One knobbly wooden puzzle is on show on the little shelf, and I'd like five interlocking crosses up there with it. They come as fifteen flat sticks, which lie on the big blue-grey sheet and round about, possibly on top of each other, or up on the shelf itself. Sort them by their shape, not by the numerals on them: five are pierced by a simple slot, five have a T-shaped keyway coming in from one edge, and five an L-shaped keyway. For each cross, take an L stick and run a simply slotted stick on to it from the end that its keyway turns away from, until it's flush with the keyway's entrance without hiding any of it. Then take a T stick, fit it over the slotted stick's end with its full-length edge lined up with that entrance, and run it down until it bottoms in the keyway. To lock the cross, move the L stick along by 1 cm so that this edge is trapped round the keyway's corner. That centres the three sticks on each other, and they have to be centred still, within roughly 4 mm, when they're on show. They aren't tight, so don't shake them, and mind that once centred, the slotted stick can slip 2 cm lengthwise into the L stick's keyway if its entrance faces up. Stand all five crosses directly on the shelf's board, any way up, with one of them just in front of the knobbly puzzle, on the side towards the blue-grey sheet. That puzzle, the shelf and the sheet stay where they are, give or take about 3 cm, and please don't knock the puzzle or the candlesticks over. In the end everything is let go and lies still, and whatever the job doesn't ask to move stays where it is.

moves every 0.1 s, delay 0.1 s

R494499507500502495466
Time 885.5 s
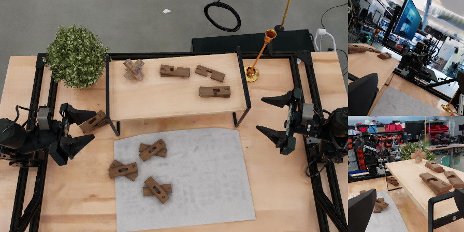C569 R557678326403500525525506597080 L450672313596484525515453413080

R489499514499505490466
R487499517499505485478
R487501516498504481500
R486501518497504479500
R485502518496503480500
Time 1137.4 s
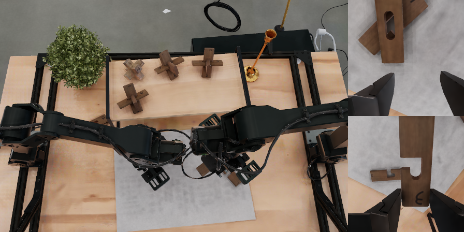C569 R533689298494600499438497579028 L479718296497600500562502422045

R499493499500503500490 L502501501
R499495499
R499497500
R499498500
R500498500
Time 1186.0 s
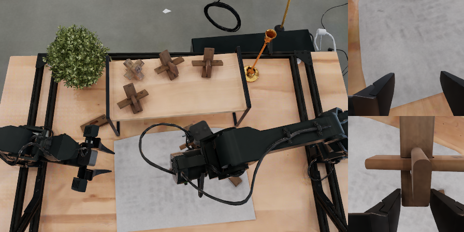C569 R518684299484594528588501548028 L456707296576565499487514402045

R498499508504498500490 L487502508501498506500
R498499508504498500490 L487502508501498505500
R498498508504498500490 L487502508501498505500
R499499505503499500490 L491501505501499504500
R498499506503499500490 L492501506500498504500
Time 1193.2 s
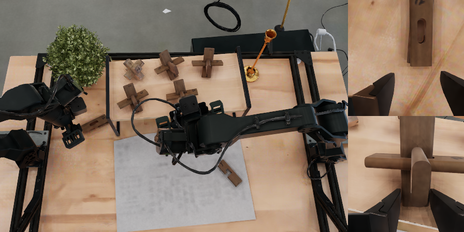C569 R507690335479563575595495531034 L423718327515598508550500414045

hold
hold
hold
hold
R502495494
R503492489
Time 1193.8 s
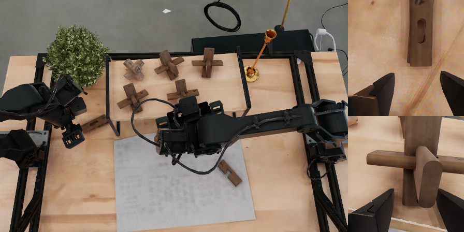C569 R507690335479563575595495531042 L423718327515598508550500414045

R506478478
R509467469
R510472472499495498500
R511483480498489494500
R508493488499486489500
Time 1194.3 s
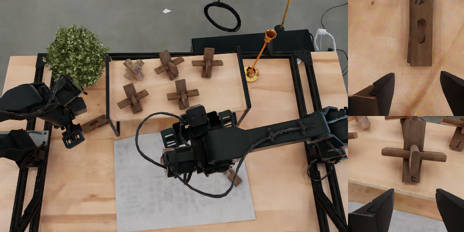C569 R511679323477564574593493535042 L423718327515598508550500414045

R506497491499486487500
R506500493500486487500
R506501494500485487500
R505502494500485486500
R505503494500485486500
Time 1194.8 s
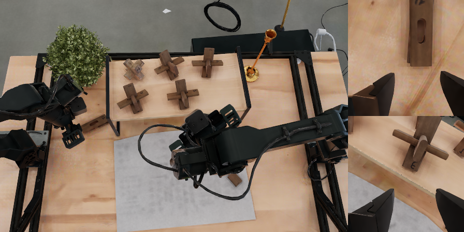C569 R514678319474570567578475557042 L423718327515598508550500414045

R505503494500485487500
R505503494500485488500
R505505494500484488500
R505506495500484487500
R505506495500484488500
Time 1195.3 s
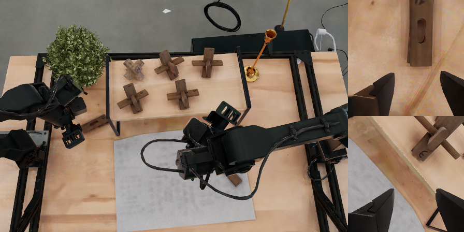C569 R517680316473576560552459575042 L423718327515598508550500414045

R505506495501484488500
R506507494501484488500
R506508494500484489500
R506509494500484489500
R505508494500483489500
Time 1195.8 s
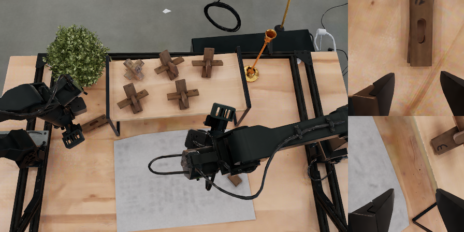C569 R520684313474581553521451585042 L423718327515598508550500414045

R505509495501483489500
R506509495501483489500
R506510495500483489500
R506510495500483490500
R505510495500483491500
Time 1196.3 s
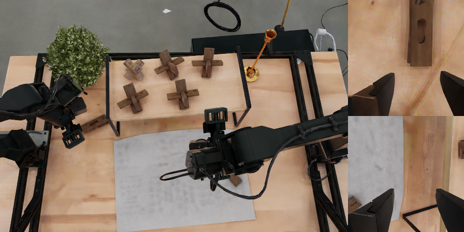C569 R523689311475586545486450586042 L423718327515598508550500414045

R506511495500483490500
R506511495500482490500
R506511495500482490500
R505511495501482491500
R505511495500482491500
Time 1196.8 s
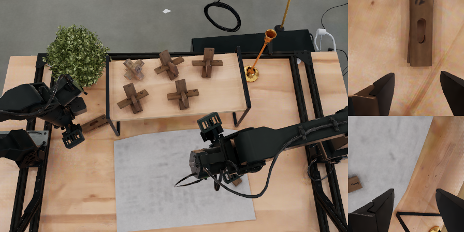C569 R526694308477590538453456576042 L423718327515598508550500414045

R506512495500482491500
R506512495500482491500
R506512496500482492500
R506511496499482492500
R506512496499482492500
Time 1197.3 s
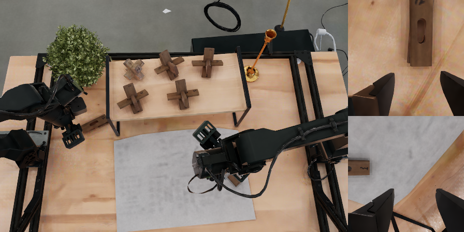C569 R529700306480593531425465557042 L423718327515598508550500414045

R505512496500482492500
R505512496500482493500
R506512496499481493500
R506512495498481493500
R505511495499481493500
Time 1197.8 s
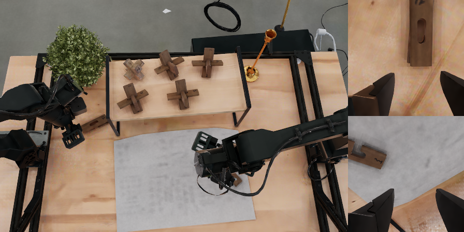C569 R532706304484596524407477530042 L423718327515598508550500414045

R505511496499481493500
R505511496498481493500
R506511497498481494500
R506511496498482494500
R505511496498481494500
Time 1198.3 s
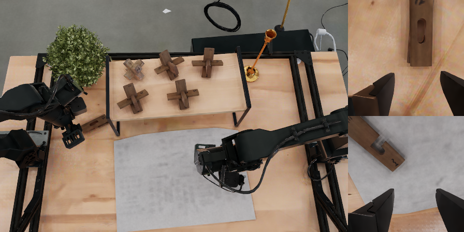C569 R535711302489598516401489499042 L423718327515598508550500414045

R505510497498481494500
R505510497498481495500
R505510496497481495500
R505509496497481495500
R505508497497481495500
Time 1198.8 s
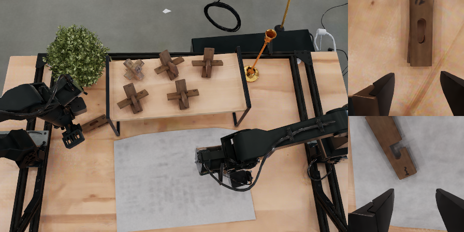C569 R537716300494599509406497467042 L423718327515598508550500414045

R505508497497481496500
R505508497497482496500
R503505498498488497500
R503504499498493498500
R503503498499494499500
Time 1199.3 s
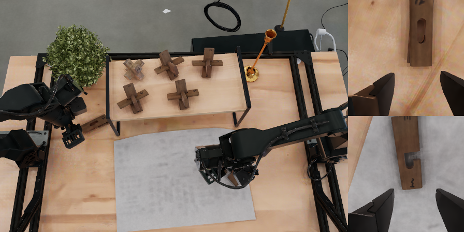C569 R539719298499600503418501443042 L423718327515598508550500414045

R504504498499494498500
R503503498499494498500
R503504499499494498500
R503504498499495498500
R502502499500497499500
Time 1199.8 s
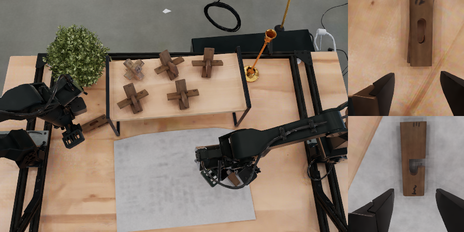C569 R541721298502600501424502435042 L423718327515598508550500414045

hold
hold
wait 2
R500502501 L499505500
R498504502 L497511500
R498505503 L497512500
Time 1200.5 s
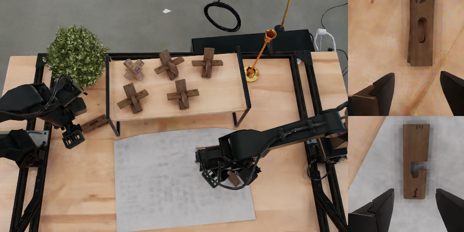C569 R541722298503600501425503433042 L423719327515598509551500414045

R498504502 L498511499
R499503501 L499508499
R499503501 L503505500
R498503501 L507502501
R498503502 L508500501
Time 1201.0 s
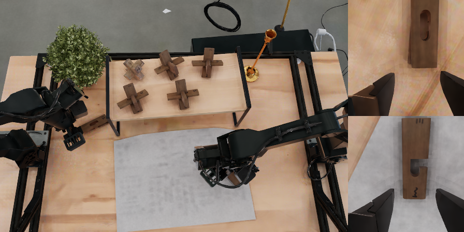C569 R541723298503600501425503434042 L423723327515598508550500414045

R499503502 L508500501
R499503501 L507501500
R499502500 L506501501
R499502501 L505500501
R499502502 L506500501
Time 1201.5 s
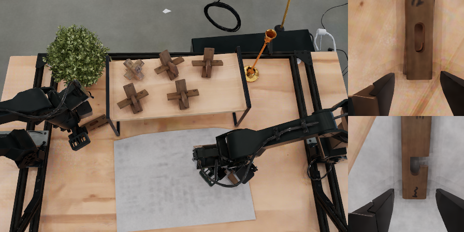C569 R540725299503600501425503434042 L426724327515598508550500414045

R499502501 L505500500
R500503500 L503501500
R500505500 L501503501
R500505500 L500504500
R500505500 L499505499
